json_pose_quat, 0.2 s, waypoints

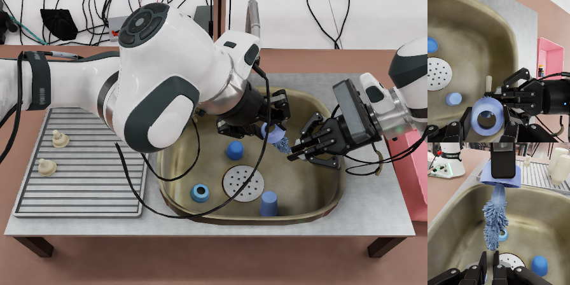R 407 -155 234, -7 81 -58, 98 17 12, 12. L 403 -96 326, 19 -55 -81, 5 -82 57, 44. Camera -1 7 873, 56 1 -83, 2 -100 0
{"right": {"position": [0.407, -0.155, 0.234], "rotation": [0.315, -0.550, -0.699, -0.332], "gripper": 0.012}, "left": {"position": [0.403, -0.096, 0.326], "rotation": [0.293, 0.951, 0.052, 0.084], "gripper": 0.044}}

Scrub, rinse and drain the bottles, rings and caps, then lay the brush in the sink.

{"right": {"position": [0.393, -0.140, 0.263], "rotation": [0.329, -0.588, -0.665, -0.322], "gripper": 0.000}, "left": {"gripper": 0.004}}
